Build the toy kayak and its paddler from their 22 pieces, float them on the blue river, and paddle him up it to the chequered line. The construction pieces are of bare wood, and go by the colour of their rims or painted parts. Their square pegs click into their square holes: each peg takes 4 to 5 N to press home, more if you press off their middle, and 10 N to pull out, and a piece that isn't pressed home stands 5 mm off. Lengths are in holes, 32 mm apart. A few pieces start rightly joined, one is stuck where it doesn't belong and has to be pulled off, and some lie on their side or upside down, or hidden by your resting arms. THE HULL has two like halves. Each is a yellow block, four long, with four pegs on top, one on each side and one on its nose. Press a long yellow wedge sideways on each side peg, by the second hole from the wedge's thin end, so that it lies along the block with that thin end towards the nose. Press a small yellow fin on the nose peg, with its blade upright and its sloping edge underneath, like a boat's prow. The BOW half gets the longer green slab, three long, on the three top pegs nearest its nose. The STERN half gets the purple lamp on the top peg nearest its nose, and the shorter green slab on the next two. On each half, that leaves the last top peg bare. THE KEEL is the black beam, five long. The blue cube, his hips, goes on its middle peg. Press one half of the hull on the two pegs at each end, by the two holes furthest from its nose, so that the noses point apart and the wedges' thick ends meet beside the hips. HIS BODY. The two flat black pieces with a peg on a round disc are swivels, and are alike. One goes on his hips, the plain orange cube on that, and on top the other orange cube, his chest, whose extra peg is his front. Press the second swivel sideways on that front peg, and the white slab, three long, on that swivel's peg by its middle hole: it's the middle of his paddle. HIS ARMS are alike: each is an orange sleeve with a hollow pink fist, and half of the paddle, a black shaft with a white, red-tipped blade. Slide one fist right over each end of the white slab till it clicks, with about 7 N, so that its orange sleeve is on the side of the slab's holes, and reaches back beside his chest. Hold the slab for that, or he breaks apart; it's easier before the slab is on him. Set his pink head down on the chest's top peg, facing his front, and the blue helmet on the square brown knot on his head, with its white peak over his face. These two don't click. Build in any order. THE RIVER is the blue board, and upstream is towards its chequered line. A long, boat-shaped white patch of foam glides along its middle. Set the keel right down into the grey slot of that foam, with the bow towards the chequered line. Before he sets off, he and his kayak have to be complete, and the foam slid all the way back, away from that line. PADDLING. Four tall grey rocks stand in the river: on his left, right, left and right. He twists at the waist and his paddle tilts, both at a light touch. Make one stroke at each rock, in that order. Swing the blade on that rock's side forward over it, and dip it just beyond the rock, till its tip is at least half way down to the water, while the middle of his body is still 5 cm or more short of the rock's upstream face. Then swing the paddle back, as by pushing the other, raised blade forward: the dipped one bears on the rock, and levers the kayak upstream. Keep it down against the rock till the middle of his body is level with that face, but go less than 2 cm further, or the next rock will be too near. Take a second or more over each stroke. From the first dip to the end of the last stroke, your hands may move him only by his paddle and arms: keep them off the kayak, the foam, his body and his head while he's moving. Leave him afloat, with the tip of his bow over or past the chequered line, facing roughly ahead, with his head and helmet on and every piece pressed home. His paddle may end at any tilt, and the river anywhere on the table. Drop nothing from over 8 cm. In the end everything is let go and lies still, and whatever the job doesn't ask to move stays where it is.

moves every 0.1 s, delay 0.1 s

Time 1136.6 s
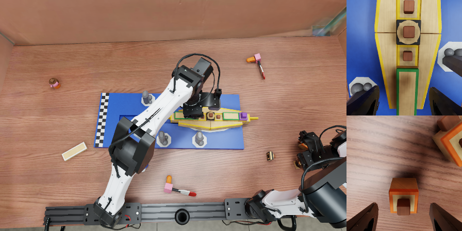C569 R624716285499600501597501525057 L522700333522598499499499400057

R500508500 L500495500
R499509499 L500495500
R499509499 L500495500
R499509499 L501495500
R500508500 L501495501
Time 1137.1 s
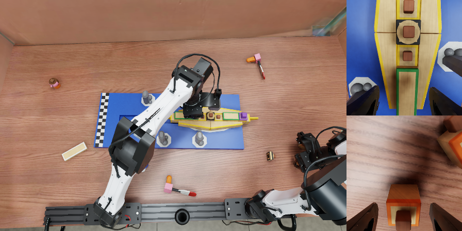C569 R624720285499600501597501525057 L522700332522598499499499400057

R499505499 L500495501
R499502499 L500494501
L501495500
L501495500
L501495500
L500494501
L500495501
L500495501
L501495500
L501495500
L500495500
L500495501
L500494501
L501495500
L501494500
L500494501
L500495501
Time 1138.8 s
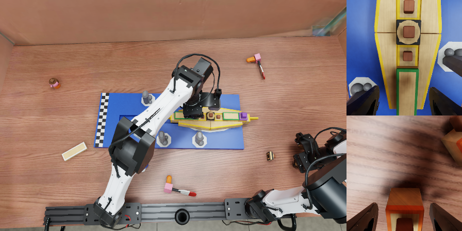C569 R624721285498600501597501525057 L522700333522598499499499400057

L500494501
L501494500
L501495500
L501494500
L500495501
L500494501
L500495501
L501495500
R500500500500501499460 L486492500
R500500500500501499460 L471490499
R500499500500501500481 L466487501
R500499501500500500487 L461484504502501498500
R500499501500500500487 L460486502502502498500
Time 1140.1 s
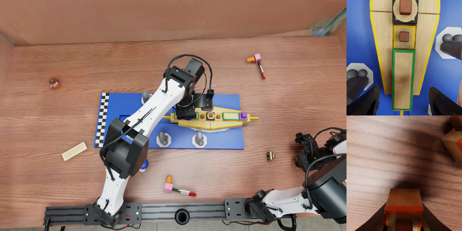C569 R624721285499600501597501524031 L511698332520598499502498400057

R500499501500500500487 L465489500501503498500
L465488500502504497500
L464488499502504497500
L467488499501504497500
R500480501 L463479497502504495500
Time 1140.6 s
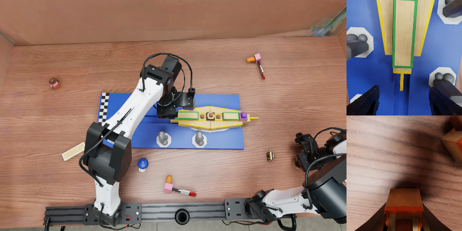C569 R623721285498600500597502524031 L495695332520598500503499400057

R501462501 L458472491502504494500
R497454511502500497490 L470475492502504494500
R494455521505501494490 L487483496503505495500
R489468519503502496490 L500494496500505496500
R483478519503504497490 L502505496498504498500
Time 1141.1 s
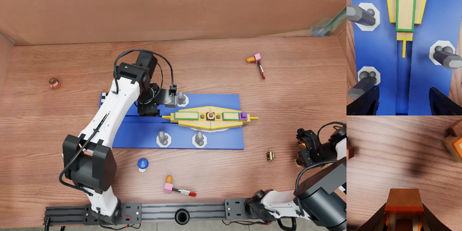C569 R618709286497600499597503525031 L485689331523597503502502400057

R477483522503506497490 L502510500497503499500
R470484524502506498490 L501514501496503500500
R479489516501506499490 L501513502497502500500
R478491515501507499490 L501512502497502499500
R474489517501507499490 L501509502498502499500
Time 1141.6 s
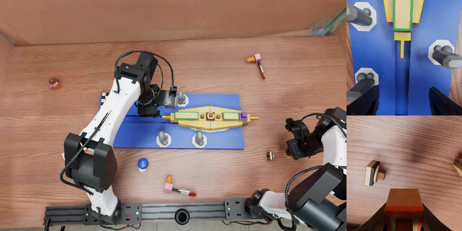C569 R606705295499600500597501522031 L485690331523597502501502400057

R466487521502507499490 L501509501497502499500
R479489515502507499490 L501509500497502499500
R479488516502508499490 L501509500497502499500
R475487519502508499490 L501508500497502499500
R468484525503507499490 L501508500497502499500
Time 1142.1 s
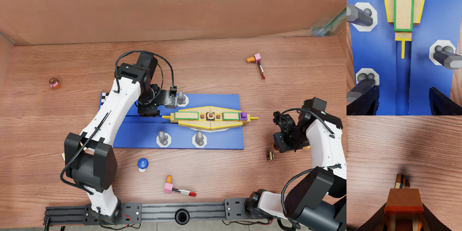C569 R594703299499600498598501519031 L485690331523597502501502400057

R467483527504508499490 L501508500497502499500
R466483527503509499490 L501508500497502499500
R466484527503509499490 L501508500497502499500
R478489520502508500490 L501507500
R478491519501508500490 L501503501
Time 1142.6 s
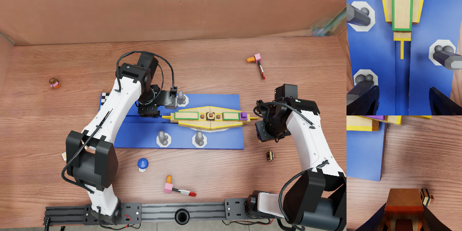C569 R579698308501600501599499514031 L485693331522597499499499400057

R473491521501508500490 L500500501
R465489526501507500490
R477491519501507500490
R476491519501507501490
R472490521501507501490
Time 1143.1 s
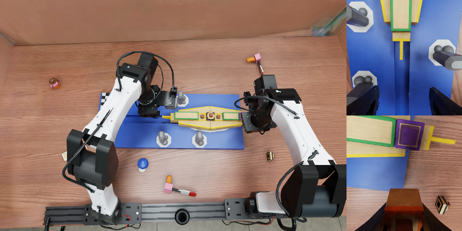C569 R569696314501600500600499509031 L485693331523597499499499400057

R464488526501506501490
R475491519501506500490
R475492519501506500490 L501498501
R471491520501506500490 L501498501
R464489526501506501490 L501498501
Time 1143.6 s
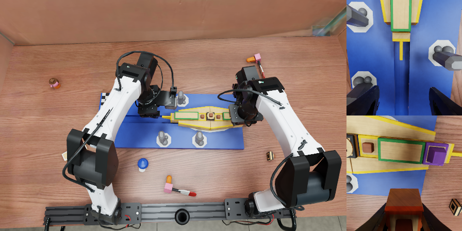C569 R555692322502600501600498505031 L485693331523597499499499400057

R475492519501505501490 L501498501
R475493519501506501490 L500498501
R473492518501506500490 L500498501
R469492521501505500490 L500498501
R473493518501505500490 L501498501
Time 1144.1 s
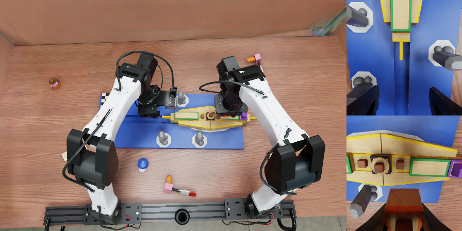C569 R544690327502600501600498501031 L485693331523597499499499400057

R484496514501504500490 L500498501
R491497509500503501490 L500498501
R495498505500502502490 L500498501
R495504506 L500498501
R494508506 L500498501
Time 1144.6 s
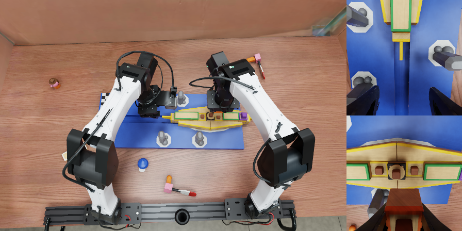C569 R541689329502600501600498498031 L485693331523597499499499400057

R495511506 L500498501
R495514504499500500490 L501498501
R496516502 L500498501
R496517500
R497516500497501499490
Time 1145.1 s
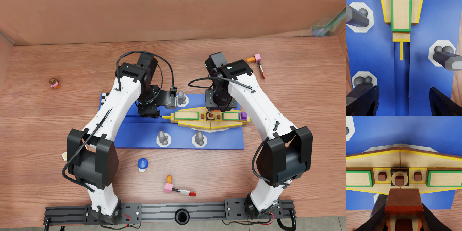C569 R540691331501600503600499498031 L485693331524597499499499400057

R497515500
R498512501
R499510500
R499508500
R499508500
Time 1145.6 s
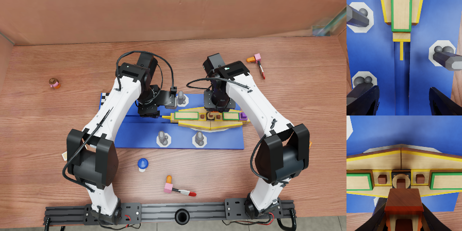C569 R539693331502600502600499497031 L485693331524597499499499400057

R499507500
R499507500
R499507500
R499507500
R499507500
R499506500
R499504500
R499502500
hold
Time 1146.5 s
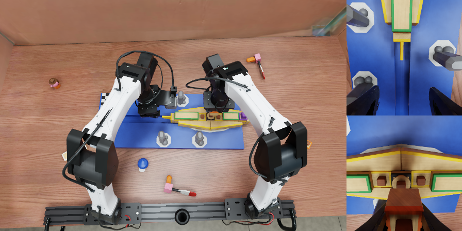C569 R539695331502600501600498497031 L485693331524597499499499400057

hold
R498507499500499501490
R497513499501499502490
R495504497502499503490
R494490496503499505490
R496489499503499504490
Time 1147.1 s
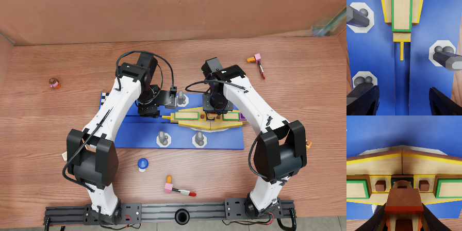C569 R538699331501600501600499497031 L485693331524597499499499400057

R498492500503500503490
R499496500502500501490
R500497500
R501499501501500500490
R501501500
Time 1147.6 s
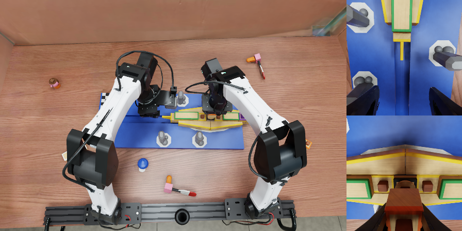C569 R538700331500600502600500497031 L485693331524597499499499400057

R501503500
R501502499
hold
hold
R500498501
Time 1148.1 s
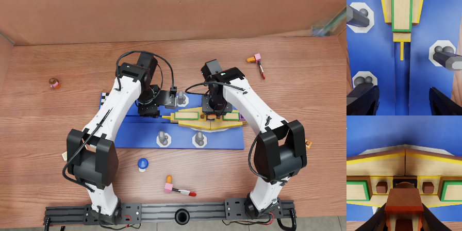C569 R538701331500600501600500497031 L485693331524597499499499400057

R500498501
R500498500
R500498500
R501498501
R501498501
R500498500
R500498501
R501498501
R500498501
R500498501
R501498501
R500498501
R500498501
R500498501
R500498500
R500498500
R501498501
R501498500
R501498501
R501498500
R501498500
R501499501500500500490
R501500501
R501501501
R501502501499500499490
R501504500
R501505500
R501505500498500499490
R501507499497500499490
R501508499497500499490
R501506499
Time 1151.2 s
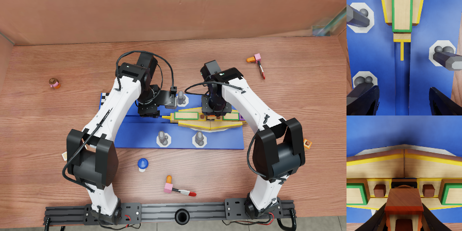C569 R538702331501600500600499497031 L485693331524597499499499400057

R501507499497500499490
R502508498497500498490
R502512496496500498490
R503516494496500498490
R504521491495500498490
R505524488494500498490
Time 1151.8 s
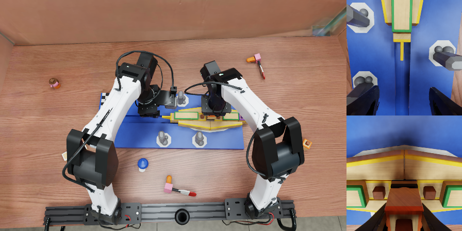C569 R538704331500600500600500497031 L485693331524597499499499400057

R506527486492500497490
R507530485490500496490
R507530485490500496490
R507530485490500496490
R507530485490500496490
R507530485490500496490
R504514493496500498490
R501498501501500500490
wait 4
R501499501501500500527
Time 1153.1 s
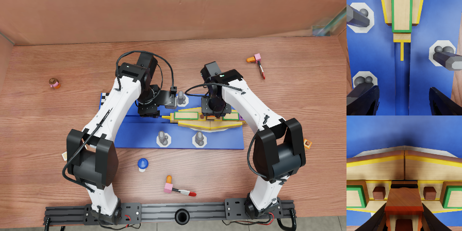C569 R538704331500600501600500497031 L485693331524597499499499400057

R501499501501500500527
R501499500500500500518
hold
hold
hold
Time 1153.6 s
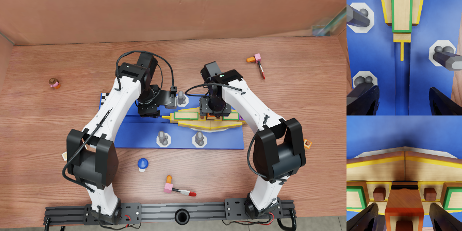C569 R538704331500600501600500497057 L485693331524597499499499400057

hold
R500481503502500501500
R499463506504500501500
R498447509506500502500
R497438512508500503500
R512449505505496502500
R526462501503492500500
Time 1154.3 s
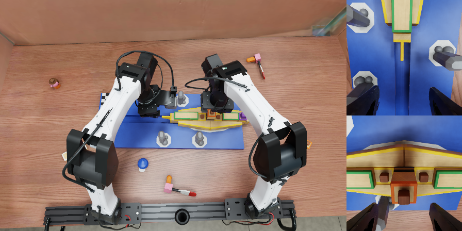C569 R538691330500600500600500498057 L485693331524597499499499400057

R534474497501489499500
R539480497500486499500
R542483495500484498500
R545486493499483497500
R532489494500486497500
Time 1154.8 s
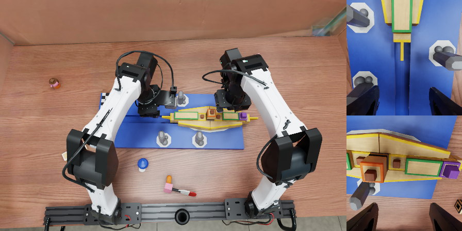C569 R554686328502600494599498511057 L485693331524597499499499400057

R533494491498486497500
R538497488496485496500
R546497485495484496500
R535495490498487496500
R534495489498486496500
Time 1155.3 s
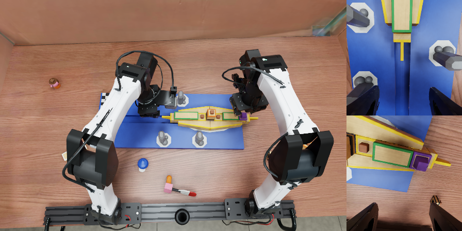C569 R567688324506599488597497525057 L485693331524597499499499400057

R538497487497485496500
R546499485495484495500
R536497489497487496500
R534498489496486496500
R538499488496485496500
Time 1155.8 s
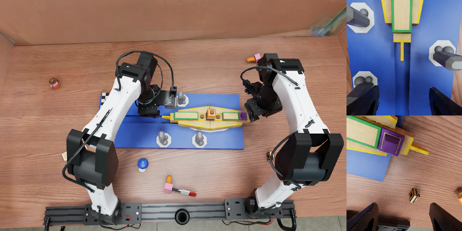C569 R578689321511598483593496537057 L485693331524597499499499400057

R546501485495484495500
R535499489496487495500
R534499490497486495500
R538501490496485495500
R545503486495484495500
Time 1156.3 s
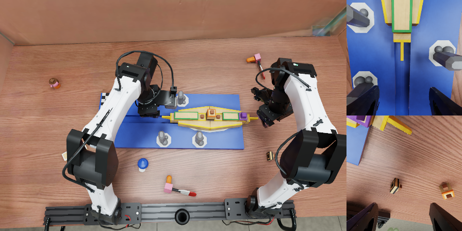C569 R591692316517596478587496549057 L485693331524597499499499400057

R535500489496487496500
R534501489495486496500
R538503489495486495500
R545506485493485495500
R534502487494488496500
